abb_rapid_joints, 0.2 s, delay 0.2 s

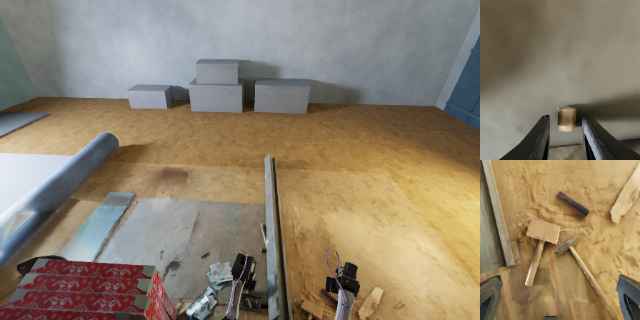R joints -12 75 92 -80 -5 -10, 277 -270 431, 46 0 -89, 0 -100 0, 90. L joints -1 133 68 -27 -1 3, 350 231 17, -4 3 -100, -7 -100 -2, 24. Camera -512 7 1625, 81 26 -53, 30 -95 0
T_ROB_R: MoveAbsJ [-11.8,75.4,91.8,-79.8,-5.1,-10.3], vmax, fine, tool0;
T_ROB_R: g_MoveTo 89.6;
T_ROB_L: MoveAbsJ [-0.6,133.4,68.4,-27.1,-1.5,3.4], vmax, fine, tool0;
T_ROB_L: g_MoveTo 24.3;

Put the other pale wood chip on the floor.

T_ROB_L: MoveAbsJ [-7.4,119.3,62.4,-34.3,-0.5,-13.3], vmax, fine, tool0;
T_ROB_L: g_MoveTo 19.6;
